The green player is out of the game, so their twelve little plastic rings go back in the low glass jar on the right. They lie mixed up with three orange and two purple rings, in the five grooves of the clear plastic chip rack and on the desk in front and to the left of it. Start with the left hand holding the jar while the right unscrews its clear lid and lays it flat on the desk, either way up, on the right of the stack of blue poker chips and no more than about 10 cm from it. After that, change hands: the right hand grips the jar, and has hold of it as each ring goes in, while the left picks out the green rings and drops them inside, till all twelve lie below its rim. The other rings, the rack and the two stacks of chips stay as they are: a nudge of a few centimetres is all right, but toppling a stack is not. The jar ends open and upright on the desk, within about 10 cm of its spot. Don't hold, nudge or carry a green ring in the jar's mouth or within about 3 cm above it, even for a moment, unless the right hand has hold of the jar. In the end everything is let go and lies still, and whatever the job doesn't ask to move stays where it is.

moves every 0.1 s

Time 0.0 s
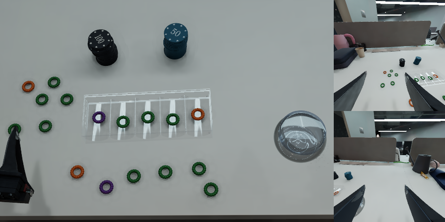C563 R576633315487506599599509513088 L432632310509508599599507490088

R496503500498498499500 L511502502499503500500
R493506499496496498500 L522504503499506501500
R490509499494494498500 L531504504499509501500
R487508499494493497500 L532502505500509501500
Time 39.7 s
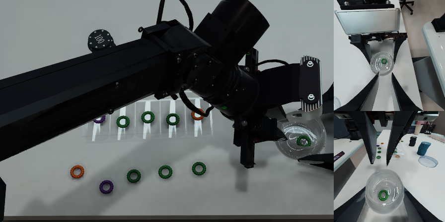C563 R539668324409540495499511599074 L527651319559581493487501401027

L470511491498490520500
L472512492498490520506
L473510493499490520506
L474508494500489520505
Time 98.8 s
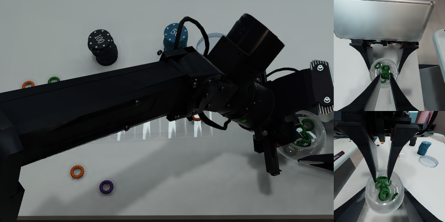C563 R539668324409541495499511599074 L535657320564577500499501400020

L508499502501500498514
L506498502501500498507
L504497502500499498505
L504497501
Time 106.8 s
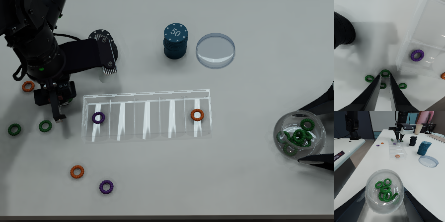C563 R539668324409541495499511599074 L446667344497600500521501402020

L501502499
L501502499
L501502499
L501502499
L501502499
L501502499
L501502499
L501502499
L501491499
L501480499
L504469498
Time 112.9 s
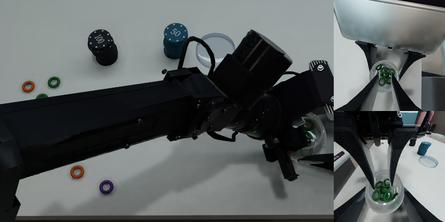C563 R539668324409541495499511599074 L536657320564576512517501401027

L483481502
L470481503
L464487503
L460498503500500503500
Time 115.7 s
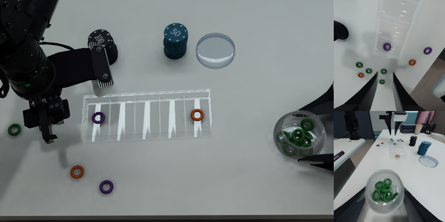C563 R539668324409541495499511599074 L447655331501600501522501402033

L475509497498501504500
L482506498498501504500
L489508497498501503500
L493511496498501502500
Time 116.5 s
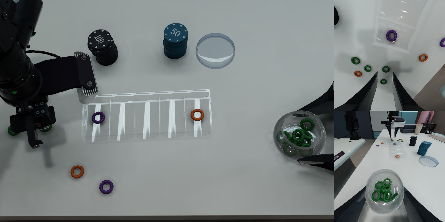C563 R539668324409541495499511599074 L441660332499600501522502402033

L494510495
L494509495
L495506495
L496504495
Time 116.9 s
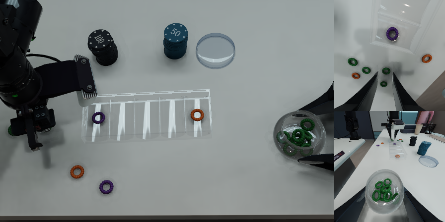C563 R539668324409541495499511599074 L440662332499600502521502402033

L496502495
L496502495498501502500
L496502495
L498501496
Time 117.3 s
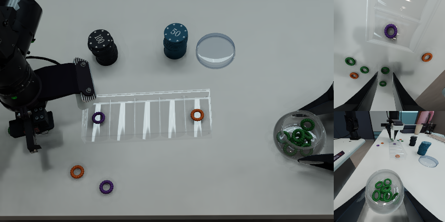C563 R539668324409541495499511599074 L439663331498600500521501402033

L499500498
hold
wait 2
L500503501
L500506501
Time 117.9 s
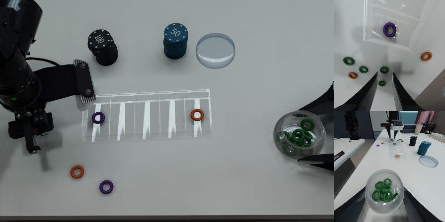C563 R539668324409541495499511599074 L439663331497600500521500402033

L499508501
L499509502
L499507502
L500506502
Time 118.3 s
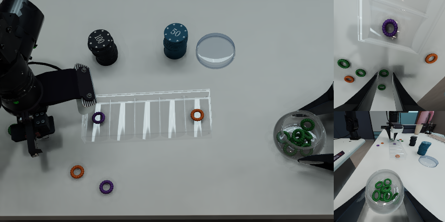C563 R539668324409541495499511599074 L439666331497600499521500402033

L500504502
L501503502
L500502501
L500501501500500500468
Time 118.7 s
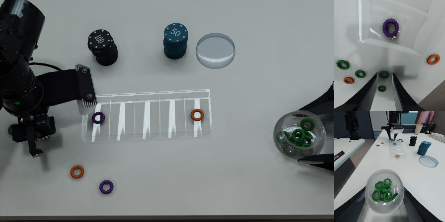C563 R539668324409541495499511599074 L439667331497600500521500402027

L500501501500500500468
L501501500500500500481
L501501500500500500481
L500501500500500500481
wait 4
L500489500
L500477500
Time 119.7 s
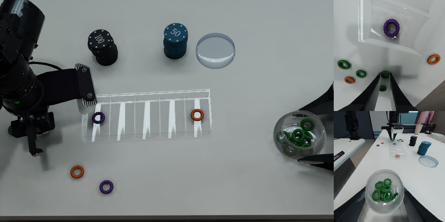C563 R539668324409541495499511599074 L439666331497600500521500402020

L505466499
L510461499
L522471496500499497490
L531481494500499494490
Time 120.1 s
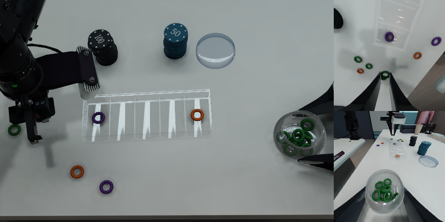C563 R539668324409541495499511599074 L444656331498600500520500402020

L538489494501500491490
L540490495503500490490
L541491497504499488490
L542492497503499487490
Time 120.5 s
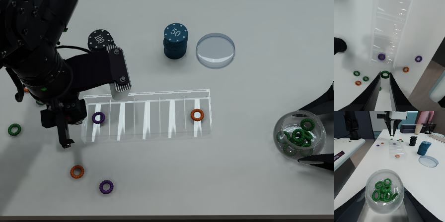C563 R539668324409541495499511599074 L457654329509600502519500402020

L542493497503499487490
L542492497503500486490
L542491497504500485490
L542491497504499485490
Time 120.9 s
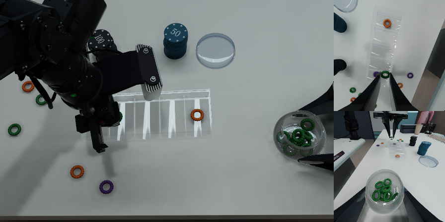C563 R539668324409541495499511599074 L471653327524597504518500402020

L543491497504500485490
L543491497503500485490
L543490498503500485490
L543489498504500484490
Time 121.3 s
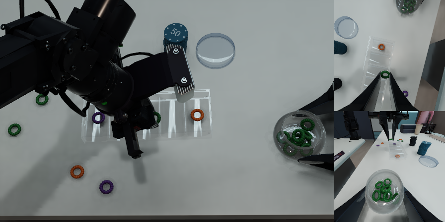C563 R539668324409541495499511599074 L483653326537593507518500402020

L543489497504500484490
L543489497503500485490
L544488498503500485490
L544489498503500486490
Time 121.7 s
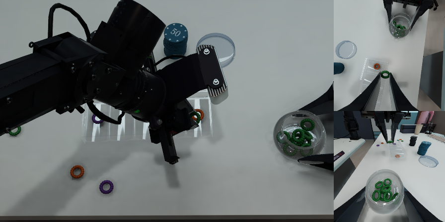C563 R539668324409541495499511599074 L499652324552584511517501402020

L543491497503500487490
L543491497503500488490
L543490498502500490490
L543490498501500492490
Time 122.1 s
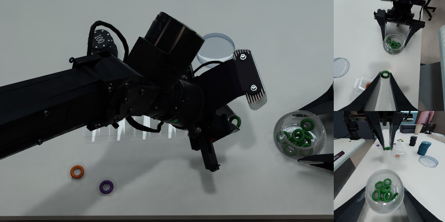C563 R539668324409541495499511599074 L513652322561578511517501401020

L542488499501500494490
L541488499502499496490
L538492499502499497490
L533494500
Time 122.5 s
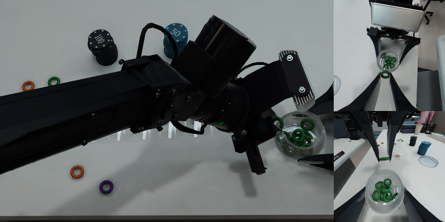C563 R539668324409541495499511599074 L527652320563577511516501401020

L527495501
L520498502
L515500502
L511501502
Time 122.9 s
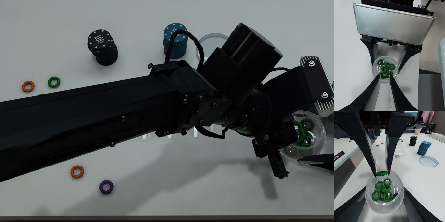C563 R539668324409541495499511599074 L533654320563577511516501401020

L510499503
L510497503
L510497503
L510497502
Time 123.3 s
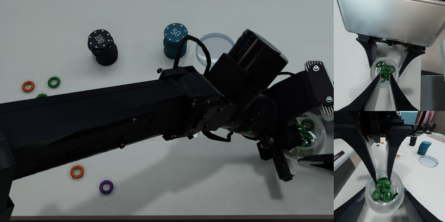C563 R539669324409541495499511599074 L535657320563577511517501401020

L508495502
L506495502501499498514
L504495502501499498507
L504495502501500498505
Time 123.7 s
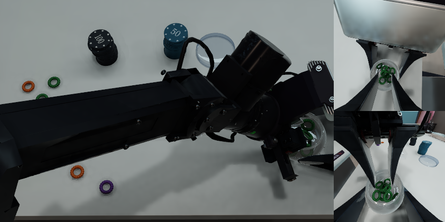C563 R539669324409542495499511599074 L536657320563576512517502402028

L503496501
L503495501
L503495501
L503495500
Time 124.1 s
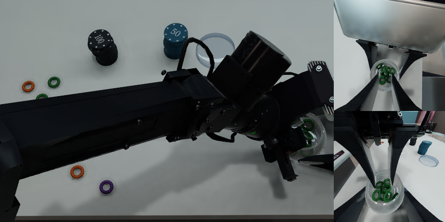C563 R539669324409542495499511599074 L536657320563576512517502402027

L503495500
L503495501
L503496500
L502497500
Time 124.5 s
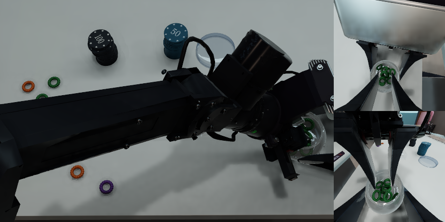C563 R539668324409540495499511599074 L536657320564576513517502402027

L501498500
L501498500
L501498500
hold
L492490503
L484482506
L473482508
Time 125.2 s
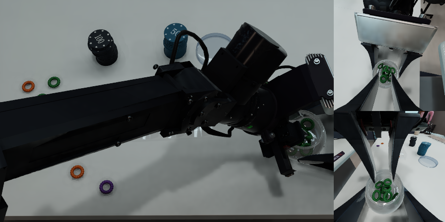C563 R539668324409540495499511599074 L534653321565575512517502401027

L466488510
L462499509499500503500
L462503509499500504500
L463504508498500506500
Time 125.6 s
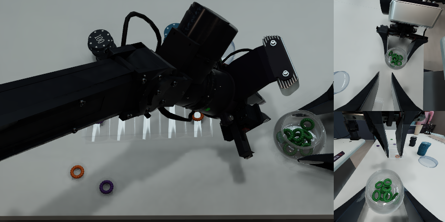C563 R539668324409540495499511599074 L521651326563576513519502402027

L463503508498500508500
L462503508497500509500
L462503508497500509500
L462502509497499510500
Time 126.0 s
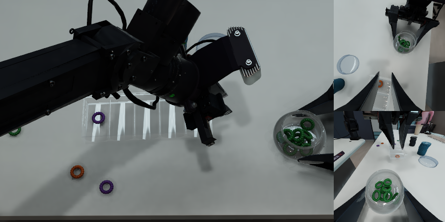C563 R539668324409541495499511599074 L508652330555583511520500402027

L462502508497499511500
L461502508498499511504
L460504509498499512500
L460503509497499513500
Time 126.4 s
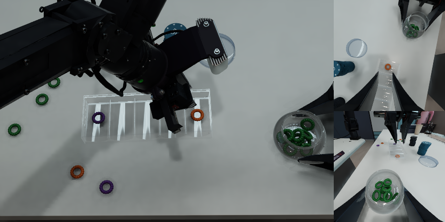C563 R539668324409541495499511599074 L497652334546588510522500402030

L460504509497499513500
L459507508496498514500
L459508507495498514500
L459506507496499514500
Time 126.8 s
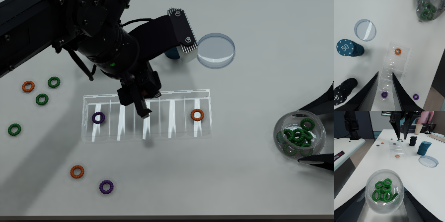C563 R539668324409541495499511599074 L482652339532594508525500403031

L459506507496499514500
L459506507495499513500
L459506507495499513500
L459506506495499513500
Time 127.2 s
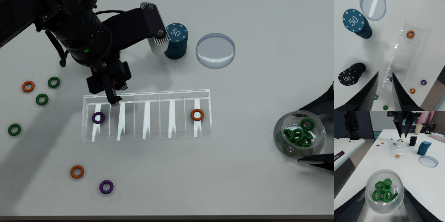C563 R539668324409541495499511599074 L470653344519598506527500404031

L458506506495499513500
L459505505495499512500
L459505505496499512500
L460504505496499511500
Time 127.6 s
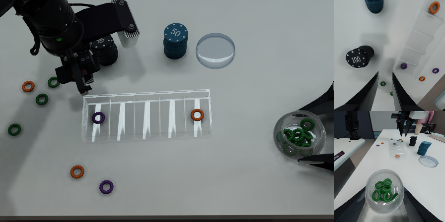C563 R539668324409541495499511599074 L458654348508600503529501404031

L460504506496499510500
L473503502496500507500
L477506500496501505500
L477509500497501504500
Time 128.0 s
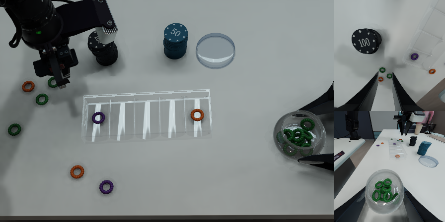C563 R539668324409541495499511599074 L448655351500600501530501405031

L477510500497501504500
L482507499498500503500
L489510498497500503500
L493512497498501502500
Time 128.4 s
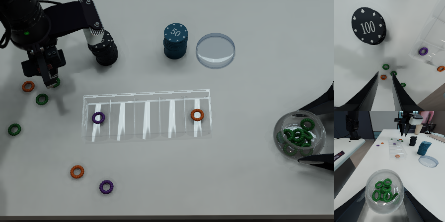C563 R539668324409541495499511599074 L443657353499600501530501405031

L493513496498501502500
L493511496
L493510497
L493510496497500502500
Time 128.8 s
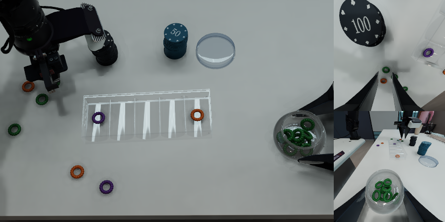C563 R539668324409541495499511599074 L442661353499600501529502404031

L493510496497500502500
L494509495497500502500
L495506495
L495504495
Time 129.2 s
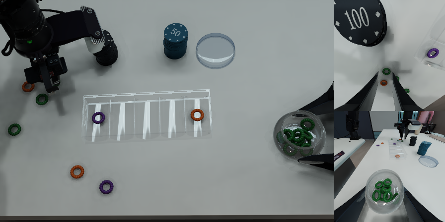C563 R539668324409541495499511599074 L442662353499600501530501405031

L495503495
L495503495
L496503495
L496503495
L496502495
L497501496
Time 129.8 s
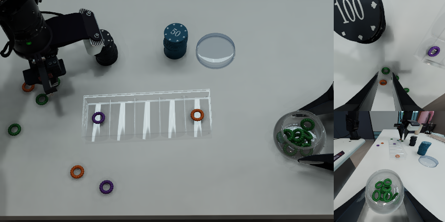C563 R539668324409541495499511599074 L441663352498600499530500404031

L499501498
hold
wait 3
L499503500
L499507500
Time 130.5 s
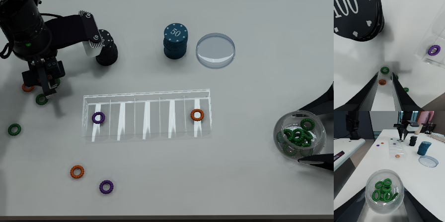C563 R539668324409541495499511599074 L441664352497600498530499404031

L499508501
L500508503
L500506503
L500505502
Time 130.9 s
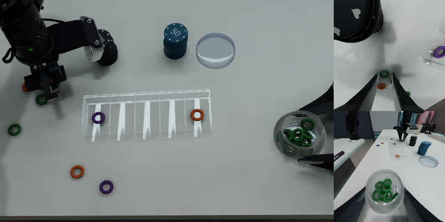C563 R539668324409541495499511599074 L440667352497600498530499405031

L500504502
L500503502
L500502502
L500502502502500500470
L500502502501500500470
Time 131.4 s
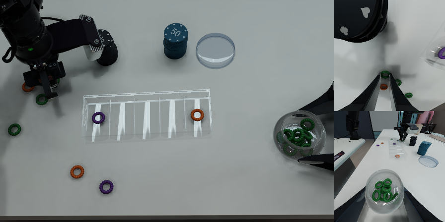C563 R539668324409541495499511599074 L440667353497600500530501405020

L501502499499500499481
L501502498499500499481
L501502498499500499481
L501502499
L501502499
L501502499
L501502499
L501502499
L502502499
L502502499
L501502499
L501490499
L501479499
